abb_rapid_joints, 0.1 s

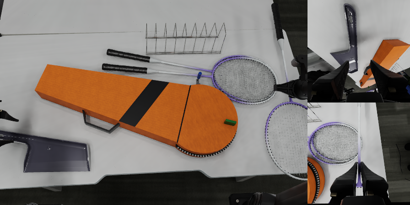R joints -28 101 -65 14 37 -36, 366 -484 113, 38 -3 -92, -10 -99 -1, 8. L joints 42 100 -58 -26 63 -24, 267 410 114, 16 -38 -91, 95 -19 25, 58. Camera -1 6 908, 39 -4 -92, -5 -100 2
T_ROB_R: MoveAbsJ [-27.8,101.1,-65.1,13.8,37.1,-36.0], vmax, fine, tool0;
T_ROB_R: g_MoveTo 7.8;
T_ROB_L: MoveAbsJ [42.4,99.8,-57.6,-25.8,63.3,-24.3], vmax, fine, tool0;
T_ROB_L: g_MoveTo 58.3;

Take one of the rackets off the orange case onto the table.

T_ROB_R: MoveAbsJ [-30.0,107.7,-62.2,19.7,28.7,-44.2], vmax, fine, tool0;
T_ROB_R: g_MoveTo 0.0;
